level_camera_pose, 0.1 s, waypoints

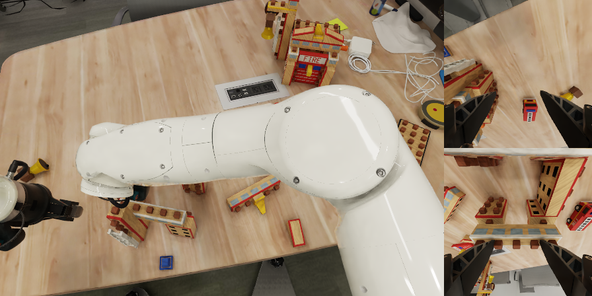R -141 578 326, 9 86 49, -98 0 19, 77. L -360 600 206, 4 97 25, -98 0 19, 81. Camera 744, 0 86 51, 100 0 0
R465645331509586549402500519077 L410650302504597525402500519081

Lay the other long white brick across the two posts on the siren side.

R464646331509586549402500519036 L410650302504596526402499518082
